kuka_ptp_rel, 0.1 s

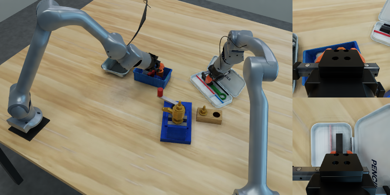R joints 24 140 -109 39 9 -29, 530 -138 21, 25 29 -92, 80 -59 3, 22. L joints -48 121 -68 -4 29 -27, 447 78 93, 74 -13 -67, -17 -99 0, 40. Camera -380 -279 863, 61 30 -74, 45 -89 0

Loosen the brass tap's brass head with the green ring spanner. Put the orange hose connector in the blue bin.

R: PTP_REL {A1 0.30, A2 -0.62, A3 -1.89, A4 2.76, A5 -0.62, A6 0.60}
R: GRIP(21.3)
L: GRIP(41.0)
